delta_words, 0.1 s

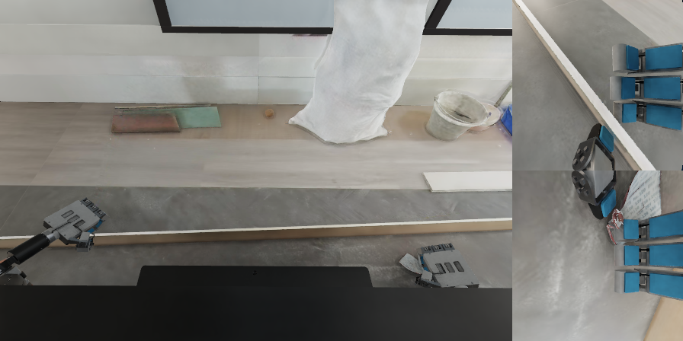R 611 931 211, 29 94 -18, -55 2 -83, 10, tips -98 -72 131, -85 -90 120, -60 -106 116, -35 -120 111. L -619 887 337, -49 86 -11, -5 10 99, 4, tips -99 72 131, -84 91 117, -53 96 103, -27 110 94. Base. Camera 953, 0 81 59, 100 0 0

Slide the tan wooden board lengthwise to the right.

R right 0 open 26t500505504i492488510m492487511r493487511 L right 0 tipaway 0 close 1t500500500i500500500 B500500500
